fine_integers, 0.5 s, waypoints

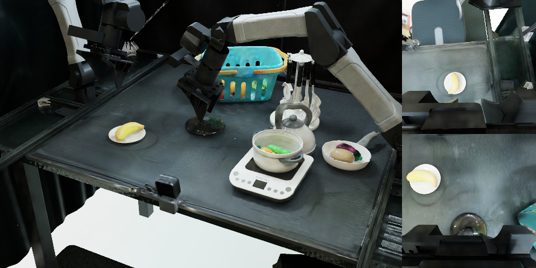R 16 64 45, 2 41 -91, 100 -3 0, 51. L -91 294 136, -42 7 -91, 13 99 2, 58. Camera -1070 -435 656, 79 37 -49, 42 -91 -1
1618,6413,4461,-20291,-19604,-4318,5075,-9109,29410,13650,-1660,-26987,-593,5792

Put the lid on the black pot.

1374,6192,2916,-20368,-19686,-4217,5064,-9099,29415,13653,-1661,-26991,-598,5783
